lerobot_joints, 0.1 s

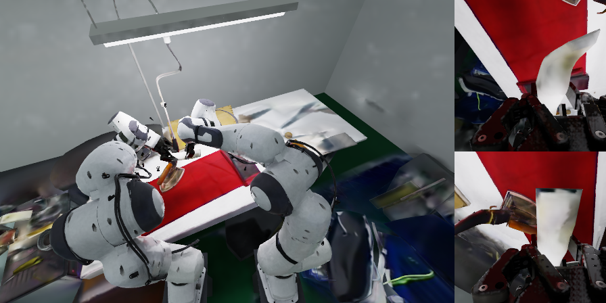R joints 8 12 27 -107 21 127 -78, 503 204 325, -6 42 -91, -99 -14 0, 48. L joints -11 -7 28 -126 -28 111 109, 494 265 326, 7 -49 -87, 99 14 0, 46. Camera -108 -2 1089, 63 -1 -78, -5 -100 -3
{"right_j1.pos": 7.7, "right_j2.pos": 12.3, "right_j3.pos": 27.4, "right_j4.pos": -106.6, "right_j5.pos": 21.2, "right_j6.pos": 127.3, "right_j7.pos": -77.6, "right_grip.pos": 54, "left_j1.pos": -11.1, "left_j2.pos": -7.3, "left_j3.pos": 28.5, "left_j4.pos": -125.7, "left_j5.pos": -28.2, "left_j6.pos": 111.1, "left_j7.pos": 109.4, "left_grip.pos": 53}

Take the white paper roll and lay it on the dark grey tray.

{"right_j1.pos": 7.7, "right_j2.pos": 12.5, "right_j3.pos": 27.3, "right_j4.pos": -106.2, "right_j5.pos": 21.1, "right_j6.pos": 127.4, "right_j7.pos": -77.5, "right_grip.pos": 9, "left_j1.pos": -10.9, "left_j2.pos": -7.1, "left_j3.pos": 28.4, "left_j4.pos": -125.7, "left_j5.pos": -28.5, "left_j6.pos": 110.9, "left_j7.pos": 109.5, "left_grip.pos": 7}
